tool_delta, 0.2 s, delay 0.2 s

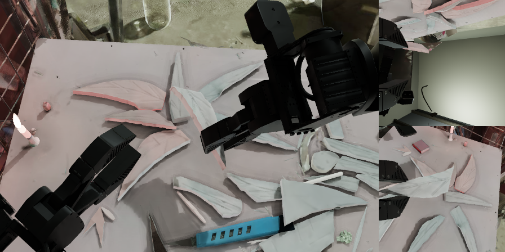R 42 672 294, -48 87 3, 84 45 31, 26. L -86 612 266, 65 2 76, -1 -100 3, 61. Camera 777, 0 90 43, 100 0 0

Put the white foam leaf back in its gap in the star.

R502521506472493481492 L500500500500500500501
